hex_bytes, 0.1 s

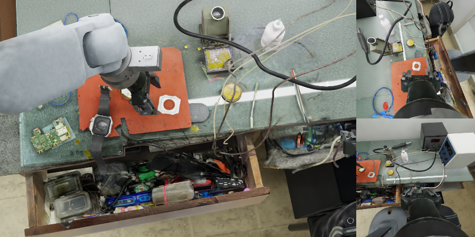R 348 990 252, -3 88 47, 100 0 7, 20. L -45 1064 346, 32 95 -2, -6 0 -100, 61. Camera 1132, 0 96 27, 100 0 0

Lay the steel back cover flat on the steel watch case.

800800800800800800CE77ED7EA8167E07E285F622
